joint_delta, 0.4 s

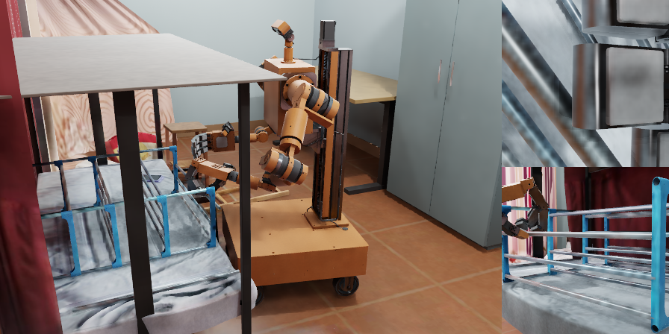R joints 54 -69 -85 -94 19 -27 90, 321 -323 216, -5 99 12, -59 -12 80, 114, tips -130 -31 146, -226 -161 109, -204 -194 105, -175 -219 94. L joints -120 -45 4 110 89 -67 71, 456 251 160, 17 4 -99, 90 40 17, 0, tips -139 68 118, -121 91 110, -67 84 91, -45 108 82. Torso joints 358. Base. Camera 586 2128 964, -17 -92 -34, -98 18 0

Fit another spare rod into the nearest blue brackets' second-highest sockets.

R500500500500500500500499t499499500i501500500m500500500r501500500 L498498501499500500499500t499500499i500500501m500500500r500500500 B500500500
